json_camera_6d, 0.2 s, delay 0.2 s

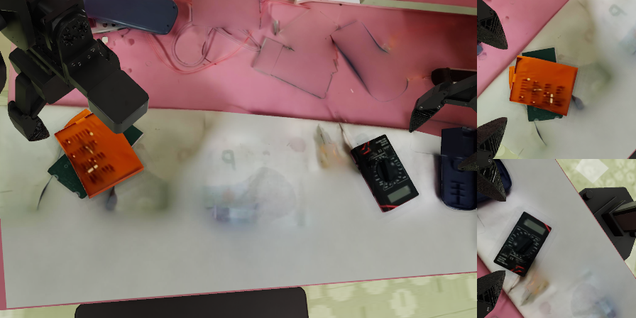R 304 -12 746, -40 49 77, -81 -59 -4, 92. L -228 -62 663, -16 35 92, -67 65 -37, 92. Camera 719, 24 -29 -92
{"right": {"position": [0.304, -0.012, 0.746], "rotation": [-0.436, 0.639, -0.634, -0.806, -0.591, -0.042], "gripper": 0.092}, "left": {"position": [-0.228, -0.062, 0.663], "rotation": [0.728, 0.673, -0.129, -0.665, 0.649, -0.369], "gripper": 0.092}}

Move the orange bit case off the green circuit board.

{"right": {"position": [0.292, -0.006, 0.754], "rotation": [-0.218, 0.811, -0.543, -0.925, -0.350, -0.151], "gripper": 0.092}, "left": {"position": [-0.225, -0.061, 0.679], "rotation": [0.536, 0.835, -0.126, -0.809, 0.465, -0.360], "gripper": 0.092}}
